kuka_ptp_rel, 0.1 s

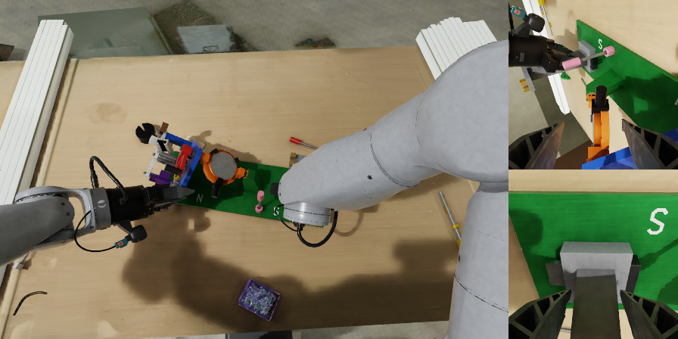R joints -143 87 112 -118 13 19 24, 393 -114 55, 40 -9 -91, 22 98 0, 41. L joints -51 -24 91 -114 42 -17 33, 367 149 150, 32 -84 -43, 12 49 -86, 49. Camera 101 15 757, 46 -2 -89, -5 -100 0

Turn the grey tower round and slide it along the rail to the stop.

R: PTP_REL {A1 0.03, A2 -0.11, A3 -0.17, A4 -0.09, A5 -0.12, A6 -0.01, A7 -0.10}
R: GRIP(40.1)
L: GRIP(49.8)
